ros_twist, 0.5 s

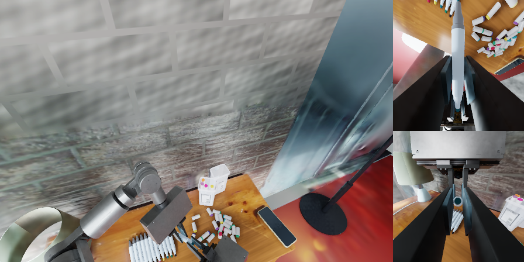R 275 13 231, 63 77 -12, 77 -64 -1, 12. L 308 54 206, -27 -33 -90, 77 -64 0, 14. Base. Camera 71 0 879, 75 0 -66, 0 -100 0

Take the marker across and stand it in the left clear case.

right_twist: {linear: {x: 0.001, y: 0.000, z: 0.000}, angular: {x: 0.00, y: 0.00, z: 0.00}}
right_gripper: {position: 0.005}
left_twist: {linear: {x: 0.002, y: -0.002, z: 0.005}, angular: {x: -0.01, y: 0.00, z: 0.01}}
left_gripper: {position: 0.040}
cmd_vel: {linear: {x: 0.000, y: 0.000}, angular: {z: 0.000}}
